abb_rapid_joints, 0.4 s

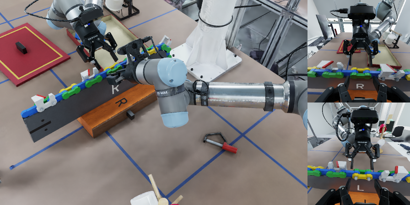R joints 43 -54 71 -2 132 9, 498 -57 194, -2 83 -55, 100 2 1, 71. L joints -40 -131 -72 -169 -126 -8, 496 -4 194, 2 -81 -59, -100 -3 1, 71. Camera 936 621 904, -47 -46 -75, -75 66 7
T_ROB_R: MoveAbsJ [43.0,-54.3,71.1,-1.6,132.0,8.9], vmax, fine, tool0;
T_ROB_R: g_MoveTo 71.3;
T_ROB_L: MoveAbsJ [-39.9,-131.3,-71.9,-169.5,-126.4,-8.5], vmax, fine, tool0;
T_ROB_L: g_MoveTo 70.9;

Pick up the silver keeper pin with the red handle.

T_ROB_R: MoveAbsJ [43.8,-55.2,72.3,-1.7,132.7,9.2], vmax, fine, tool0;
T_ROB_R: g_MoveTo 71.2;
T_ROB_L: MoveAbsJ [-41.3,-129.0,-75.3,-168.5,-127.7,-8.9], vmax, fine, tool0;
T_ROB_L: g_MoveTo 71.4;
